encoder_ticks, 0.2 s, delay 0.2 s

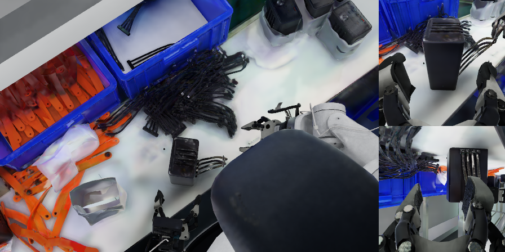R joints -118 -58 100 -128 120 39 -42, 295 -192 106, 47 57 -67, -79 62 -3, 58. L joints 60 -41 8 -108 45 34 41, 276 40 134, 73 -68 -1, -68 -73 0, 88. Camera 132 112 1298, 23 -17 -96, -59 -81 0
706,1392,3189,590,3409,2486,1568,58,2725,1586,2136,819,2565,2438,2513,88

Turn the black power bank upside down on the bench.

706,1392,3189,590,3409,2486,1568,60,2743,1590,2112,816,2580,2429,2504,90
